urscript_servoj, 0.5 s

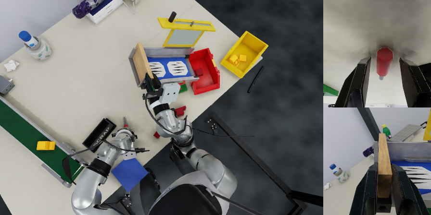R joints -45 -2 -14 -41 49 57 -65, 363 -159 251, 95 -32 0, -28 -84 -46, 15. L joints -83 35 -83 8 56 -38 -47, 319 10 13, 37 -15 -92, 39 92 1, 33. Camera 136 -33 823, 21 -16 -96, -60 -80 0
servoj([-0.7786, -0.0404, -0.2508, -0.7090, 0.8552, 1.0035, -1.1326]) # right
rq_move(209) # right
servoj([-1.4518, 0.6034, -1.4403, 0.1461, 0.9749, -0.6549, -0.8132]) # left
rq_move(151) # left

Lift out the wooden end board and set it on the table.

servoj([-0.7786, -0.0405, -0.2448, -0.7075, 0.8486, 0.9999, -1.1331]) # right
rq_move(255) # right
servoj([-1.4896, 0.6856, -1.3901, 0.0163, 0.8408, -0.6600, -0.9294]) # left
rq_move(150) # left
